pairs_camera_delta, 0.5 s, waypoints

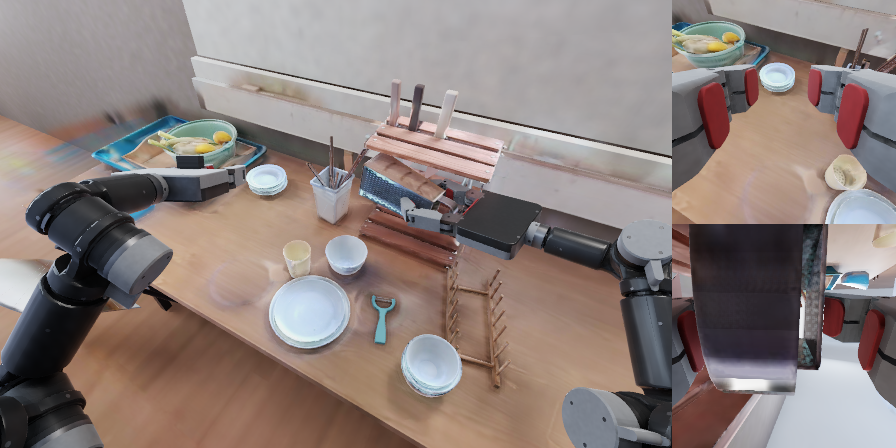R 181 -68 774, -70 -32 63, -69 51 -51, 43. L -252 -118 732, 7 -25 97, 100 6 -6, 58. Base. Camera 741, 0 -71 -71

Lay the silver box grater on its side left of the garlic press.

R: position x=-2 y=-16 z=+17 grip=-41 | L: position x=+0 y=+0 z=+0 grip=+1 | base forward=+0 left=+0 turn_left=+0.0
